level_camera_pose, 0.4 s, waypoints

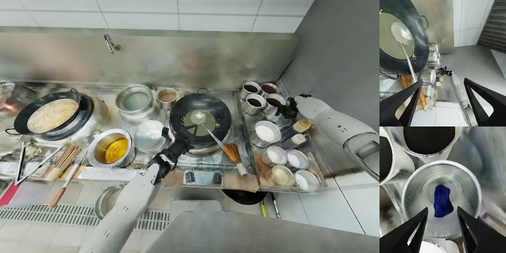R 663 693 534, 14 95 27, 90 -1 -44, 60. L 16 478 272, 59 18 79, 22 -97 5, 88. Base. Camera 846, 0 84 54, 100 0 0
R666673383514595527590499456060 L504620318559518579522403505088 B500500500

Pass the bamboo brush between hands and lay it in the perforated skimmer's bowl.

R666673383514595527590499456062 L504620318559518579522403506090
